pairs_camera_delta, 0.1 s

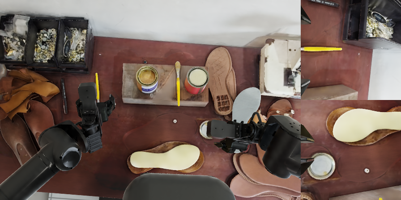R 229 128 1036, -34 19 92, 11 -96 24, 25. L -183 -6 1077, -6 -49 87, 100 -8 3, 87. Camera 1114, 0 -24 -97

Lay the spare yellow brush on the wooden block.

R: rotation rx=+0.0 ry=+0.0 rz=-0.1 grip=+1 | L: position x=-6 y=-2 z=+5 rotation rx=-0.2 ry=+0.3 rz=-0.7 grip=+1
